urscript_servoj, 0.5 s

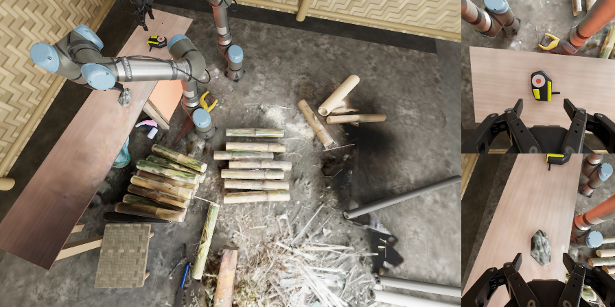R joints -202 -82 -67 -133 75 -229, -343 -461 522, -10 32 -94, 95 31 1, 88. L joints -204 -98 -49 -122 88 -135, -395 -28 533, 0 0 -100, 17 -99 0, 87. Camera 394 -732 1230, -11 26 -96, 92 39 0
servoj([-3.5234, -1.4328, -1.1609, -2.3205, 1.3154, -3.9983]) # right
rq_move(0) # right
servoj([-3.5616, -1.7150, -0.8626, -2.1282, 1.5420, -2.3487]) # left
rq_move(2) # left

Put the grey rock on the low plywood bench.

servoj([-3.5202, -1.4536, -1.1017, -2.3611, 1.3158, -3.9950]) # right
rq_move(0) # left
